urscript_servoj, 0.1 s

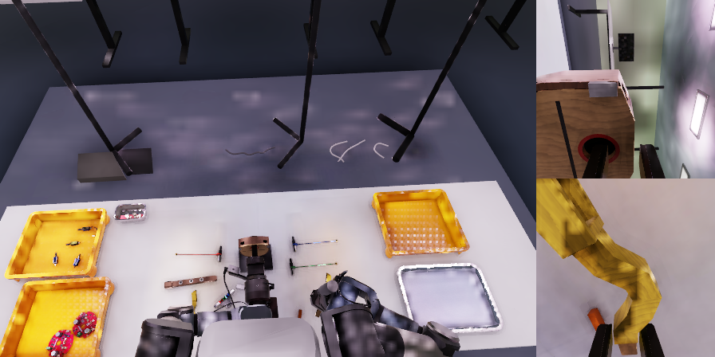R joints -5 -60 29 -136 -32 73 -1, 175 -229 82, 14 12 -98, -55 -81 -18, 19. L joints -42 17 -77 -85 -72 87 -104, 374 14 181, 100 3 3, -3 -2 100, 22. Camera -98 -22 1317, 57 -2 -82, -5 -100 -1
servoj([-0.0803, -1.0408, 0.5004, -2.3752, -0.5553, 1.2672, -0.0122]) # right
rq_move(148) # right
servoj([-0.7245, 0.3004, -1.3393, -1.4833, -1.2538, 1.5146, -1.8177]) # left
rq_move(134) # left

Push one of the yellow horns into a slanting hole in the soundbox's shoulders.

servoj([-0.0787, -1.0377, 0.5008, -2.4037, -0.5123, 1.2729, -0.0016]) # right
rq_move(255) # right
rq_move(136) # left
